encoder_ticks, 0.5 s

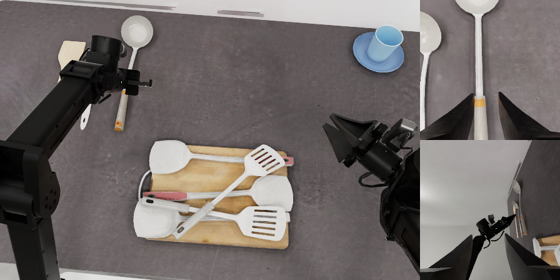R joints -10 88 40 48 -61 91, 393 -221 224, 64 77 0, -2 1 -100, 37. L joints -7 124 101 -34 -3 -3, 546 255 75, 55 -2 -84, -3 -100 0, 28. Camera 35 1 854, 43 2 -90, 9 -100 2
1934,3046,2508,2593,1354,3084,37,1968,3460,3201,1664,2017,2014,28

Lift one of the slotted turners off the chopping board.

1934,3046,2508,2593,1354,3084,37,1919,3341,3059,1670,2043,2040,28
